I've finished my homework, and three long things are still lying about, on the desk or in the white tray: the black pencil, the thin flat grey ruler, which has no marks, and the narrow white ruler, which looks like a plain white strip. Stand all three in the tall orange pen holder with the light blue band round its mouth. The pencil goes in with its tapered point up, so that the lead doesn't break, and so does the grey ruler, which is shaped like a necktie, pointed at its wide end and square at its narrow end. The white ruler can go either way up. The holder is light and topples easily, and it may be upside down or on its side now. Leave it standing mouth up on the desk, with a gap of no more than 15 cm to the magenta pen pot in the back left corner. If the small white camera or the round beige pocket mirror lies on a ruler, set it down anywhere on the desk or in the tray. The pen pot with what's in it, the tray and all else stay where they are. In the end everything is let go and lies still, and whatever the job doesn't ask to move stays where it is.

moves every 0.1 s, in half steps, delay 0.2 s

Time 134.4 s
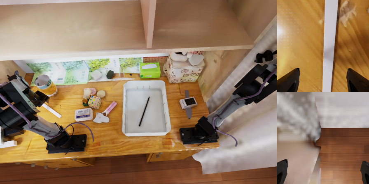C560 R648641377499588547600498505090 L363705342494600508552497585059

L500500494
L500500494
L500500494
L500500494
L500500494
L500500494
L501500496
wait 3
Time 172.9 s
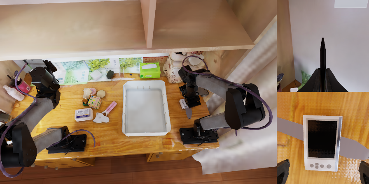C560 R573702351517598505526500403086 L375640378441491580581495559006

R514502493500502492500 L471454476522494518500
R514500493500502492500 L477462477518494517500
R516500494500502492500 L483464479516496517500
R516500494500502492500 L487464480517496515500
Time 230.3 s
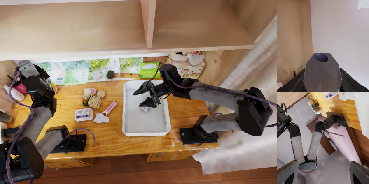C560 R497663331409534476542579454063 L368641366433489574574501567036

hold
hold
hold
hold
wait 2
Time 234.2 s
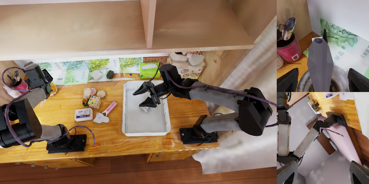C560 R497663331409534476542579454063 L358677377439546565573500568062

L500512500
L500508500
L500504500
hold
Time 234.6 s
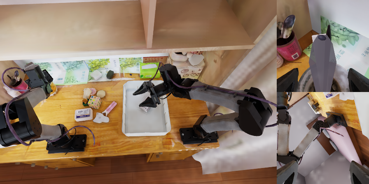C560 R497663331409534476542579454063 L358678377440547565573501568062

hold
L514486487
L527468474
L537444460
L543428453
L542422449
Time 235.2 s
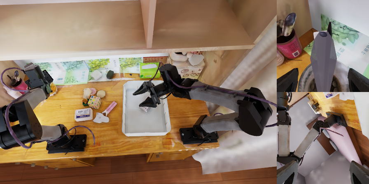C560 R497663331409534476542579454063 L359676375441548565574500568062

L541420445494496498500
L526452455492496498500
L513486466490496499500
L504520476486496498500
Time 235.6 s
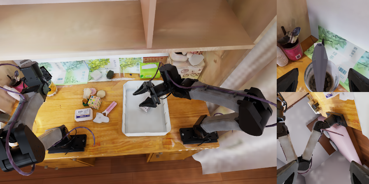C560 R497663331409534476542579454063 L366660370441544568575497566062

L504524485488496499500
L503514490494496500500
L502508494
L502506494
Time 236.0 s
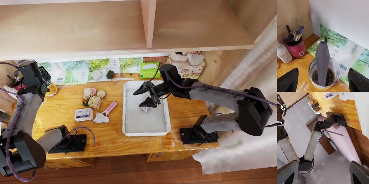C560 R497663331409534476542579454063 L367660367441547566574499567062

L502506494
L502504494
L502504494
L502504494
L501504496
L501504496
L501504496
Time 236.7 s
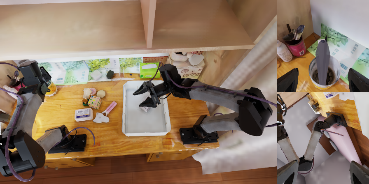C560 R497663331409534476542579454063 L367660367441547565574499568062

L501504496
L501504496
L501504496
L499506496
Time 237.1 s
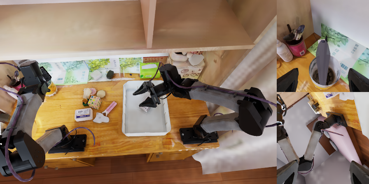C560 R497663331409534476542579454063 L367660367440547565573499568062

L499506496
L501504496
L501506496
L501506496
L501506496
L501506496
L501506496
L501504498
hold
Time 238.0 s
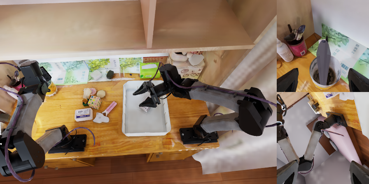C560 R497663331409534476542579454063 L367660367440547565573500568062

hold
hold
hold
hold
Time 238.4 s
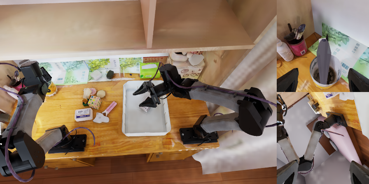C560 R497663331409534476542579454063 L367660366440547564573500568062

hold
hold
hold
hold
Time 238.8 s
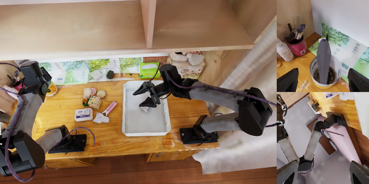C560 R497663331409534476542579454063 L367660366440547564573500568062

done
